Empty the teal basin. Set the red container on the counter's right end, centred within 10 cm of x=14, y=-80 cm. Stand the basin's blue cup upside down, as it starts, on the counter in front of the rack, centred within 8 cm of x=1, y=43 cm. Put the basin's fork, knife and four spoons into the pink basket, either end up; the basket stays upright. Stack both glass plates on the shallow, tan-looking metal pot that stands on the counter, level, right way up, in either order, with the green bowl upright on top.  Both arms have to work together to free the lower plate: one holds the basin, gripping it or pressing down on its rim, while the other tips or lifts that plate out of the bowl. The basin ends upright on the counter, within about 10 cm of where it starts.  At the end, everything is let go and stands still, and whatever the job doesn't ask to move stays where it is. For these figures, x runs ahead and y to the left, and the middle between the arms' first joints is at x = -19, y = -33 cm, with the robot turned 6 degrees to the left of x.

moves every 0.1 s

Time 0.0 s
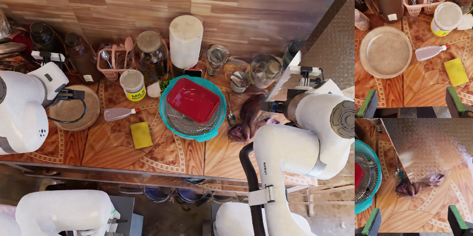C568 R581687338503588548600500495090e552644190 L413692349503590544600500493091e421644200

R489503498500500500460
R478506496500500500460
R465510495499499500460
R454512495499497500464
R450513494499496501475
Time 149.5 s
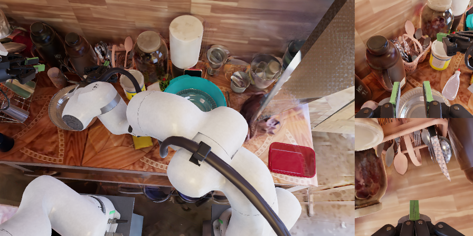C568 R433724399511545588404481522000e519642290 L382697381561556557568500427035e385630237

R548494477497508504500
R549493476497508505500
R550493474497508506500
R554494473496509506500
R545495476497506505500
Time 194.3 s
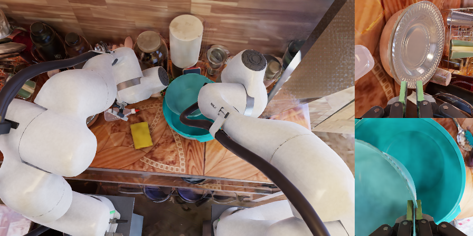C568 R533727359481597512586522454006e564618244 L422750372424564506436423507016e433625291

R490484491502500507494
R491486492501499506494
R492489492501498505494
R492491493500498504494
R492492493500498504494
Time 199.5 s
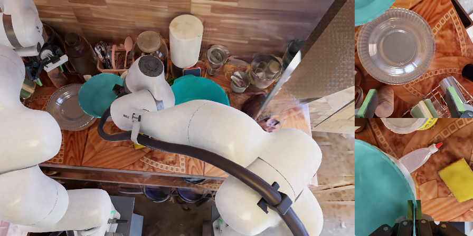C568 R450732361464592513586538466006e542623272 L381720379498597474441478423091e415622286

R462507512 L477496508500491493500
R460509512 L475495508500491493500
R459511512 L475495509500490493500
R454512512 L473494509500488492500
R462510511 L476496508499491494500
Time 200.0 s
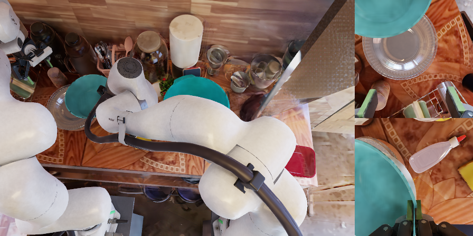C568 R435736361464592512586538466006e534628279 L373718380512597477451486414091e412624289

R461512512 L475496508499491494500
R460513513 L474496509500490494500
R456515513 L472495510500488493500
R463512512 L475496508500490494500
R461513513 L471495508500489493500
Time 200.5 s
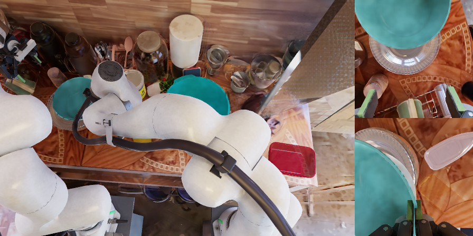C568 R422741361464592512586538466006e527634285 L366715381523595481462491408091e408625292

R459514514503501500494 L469494509500488492500
R459513514503502500494 L468494509500487492500
R462513513503501500494 L462493510500485491500
R468510512503501499494 L460493511500484490500
R476507512503501499494 L464494510499486492500
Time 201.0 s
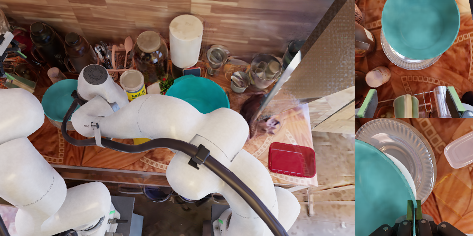C568 R408747362463592512585539466006e518642289 L356711383539592491479499402091e402629297

R485502511503502499494 L467496510499487493500
R492499509502502498494 L472497510498489495500
R497497508502501498494 L476498509498490496500
R499496506502501498494 L478498508497491497500
R501496505502501498494 L480499506497492497500
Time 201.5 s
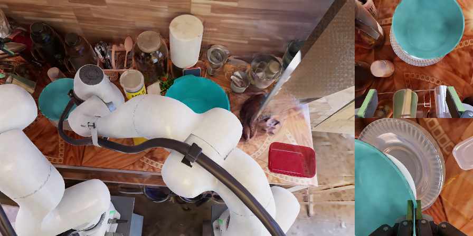C568 R405748364462592513585540466006e515645290 L348709385547588497490502400091e396633300

R501497504502501498494 L484500505497494498500
R501497503 L485501504497494499500
R501498501 L485501504498494499500
L485500503498494499500
L484500502498494499500
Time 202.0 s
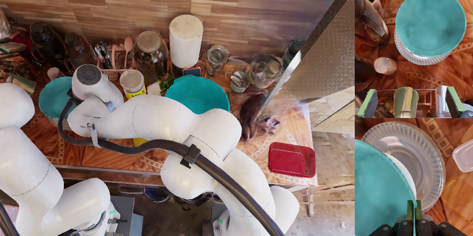C568 R405747365464592515585539466006e515645290 L345708386550586500495503400091e393635302

L486501501497495499500
L489502501497496500500
L491503502497497501500
L493503502497497501500
L493503501497498501500
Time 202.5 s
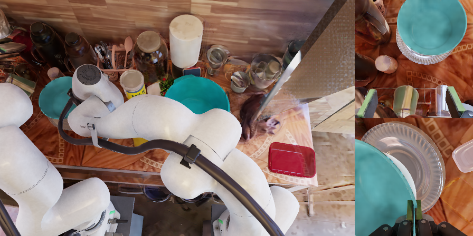C568 R405747365464592515585539465006e515645290 L343707386551586501497503400091e391636302

L493503501497498501500
L494503500497498501500
L495503500
L497502500
hold
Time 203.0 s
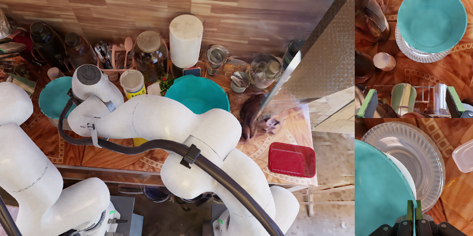C568 R405747365464592515585539465006e515645290 L342708387551586500500501400091e391638304

hold
hold
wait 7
R500509502
R500519504
R500528506
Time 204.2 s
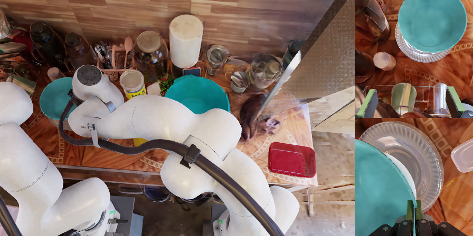C568 R406749364464592514586538465006e515645290 L342708387551586500500500400091e390638304

R498534509
R497531510
R495526511502499503494
R494520510502499503494
R493516509502499503494
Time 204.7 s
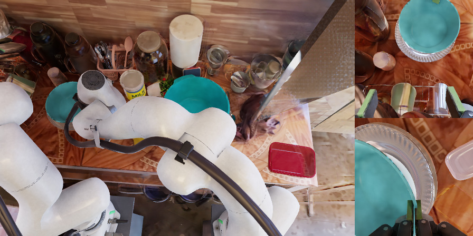C568 R407758365466593514586537464006e513649292 L341708387551586500500500400091e390638304

R493511508502499503494
R493507508502499503494
R493504507502499503494
R493503507502499503494
R493503507502499503524
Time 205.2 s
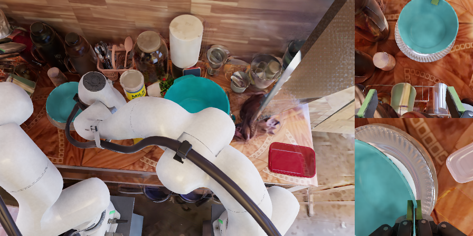C568 R406759366465592515585538465007e512650293 L342708387551586500499500400091e391638304

R494504506501499502524
R495504504500499502522
R496502502500499501512
R497501501
R498500500
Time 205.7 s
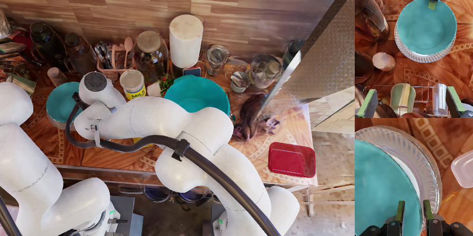C568 R405760367463592515585540466030e512651293 L342708386551586500499500400091e391637304

hold
hold
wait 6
R504492497
R507485496
R511477494
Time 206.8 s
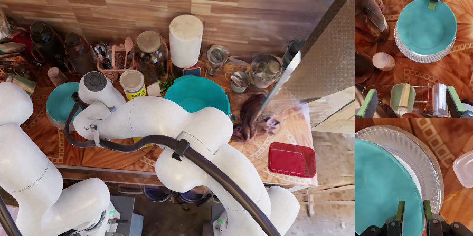C568 R405759367462591515585541466030e512650293 L342708386551586500499500400091e391637304

R514470492
R522466487499500499540
R528464483498500498540
R540459477498500498540
R549454473498500498540
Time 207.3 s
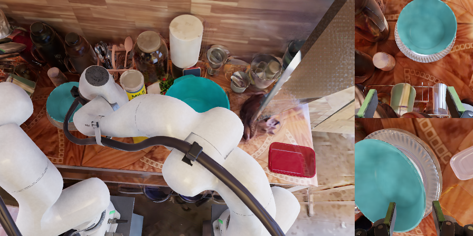C568 R409748367461591516584542466058e517643290 L342708387551586500500500400091e391637304

R555453470499500498537
R557453468499500498527
R551461469499500497517
R544470472498500497507
R532482477
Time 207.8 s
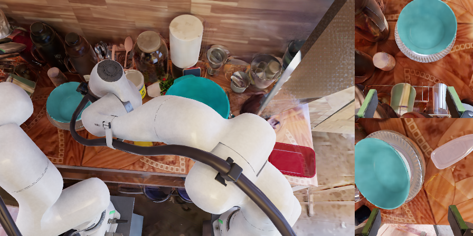C568 R422734361462591516585541466090e528631281 L342708387551586500500500400091e391637304

R522491483
R515497488
R512500490
R510500492
R510499493
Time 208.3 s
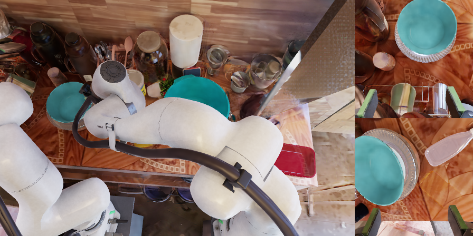C568 R425733359463592515585540466090e531629279 L342708387551586500500500400091e391637304

R509497494
R507496495
R504497497
R502499498
hold
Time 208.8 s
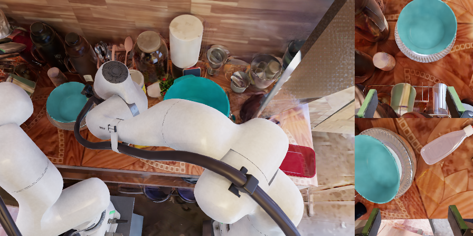C568 R428732357463592514585539466090e532628277 L342708387551586500499500400091e391637304

R499502501
R498501501
R498501502
R498501502
R498501502
R498501502
R498501502
R498501502
R498501502
R498501502
R498501502
R498501502
R498500502
R498500502
R498500502
hold
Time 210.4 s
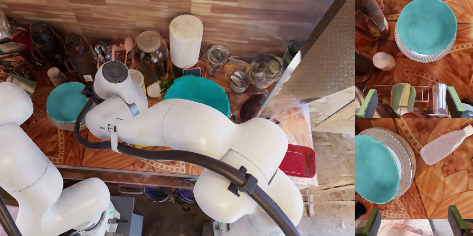C568 R427732358463592514585539466090e532628277 L342708387551586500499500400091e391637304

hold
hold
hold
hold
hold
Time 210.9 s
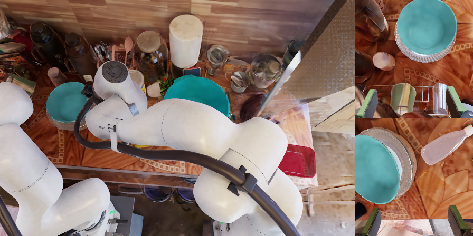C568 R427732358463592514585539466090e532628278 L342708387551586500499500400091e391637304

done
